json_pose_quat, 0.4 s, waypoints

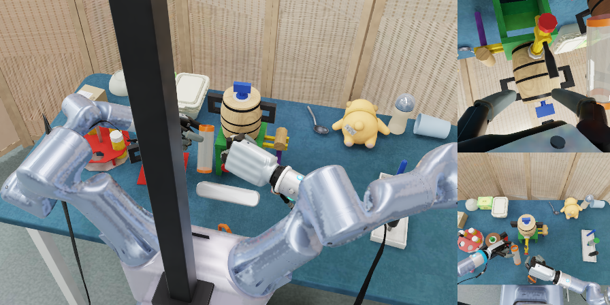R 301 -22 259, 85 23 -47, -13 96 24, 38, tips 3 69 132, 5 130 139, -7 87 84, -25 86 81, -44 91 80. L 325 81 266, -21 -97 -10, 82 -12 -55, 37, tips 0 65 136, 1 124 145, 11 83 87, 29 84 82, 48 90 80. Camera -438 -171 1050, 67 17 -72, 24 -97 0
{"right": {"position": [0.301, -0.022, 0.259], "rotation": [0.495, 0.001, 0.858, 0.137], "gripper": 0.038, "thumb": [0.003, 0.069, 0.132], "index": [0.005, 0.130, 0.139], "middle": [-0.007, 0.087, 0.084], "ring": [-0.025, 0.086, 0.081], "little": [-0.044, 0.091, 0.080]}, "left": {"position": [0.325, 0.081, 0.266], "rotation": [0.251, 0.418, 0.614, -0.621], "gripper": 0.037, "thumb": [0.000, 0.065, 0.136], "index": [0.001, 0.124, 0.145], "middle": [0.011, 0.083, 0.087], "ring": [0.029, 0.084, 0.082], "little": [0.048, 0.090, 0.080]}}

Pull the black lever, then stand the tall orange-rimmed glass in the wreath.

{"right": {"position": [0.335, 0.021, 0.252], "rotation": [0.418, -0.090, 0.901, 0.068], "gripper": 0.036}, "left": {"position": [0.325, 0.096, 0.192], "rotation": [0.364, 0.466, 0.589, -0.551], "gripper": 0.021}}
